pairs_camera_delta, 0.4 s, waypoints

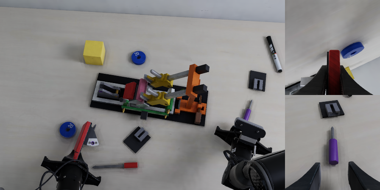R 313 98 957, 35 -50 79, 91 38 -16, 34. L -197 179 905, -7 -43 90, -88 -40 -25, 14. Camera 951, 0 -41 -91

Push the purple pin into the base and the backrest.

R: position x=+15 y=-22 z=+31 rotation rx=+0.7 ry=+0.2 rz=-0.2 grip=+1 | L: position x=+0 y=+0 z=+0 rotation rx=+0.0 ry=+0.0 rz=+0.1 grip=-14
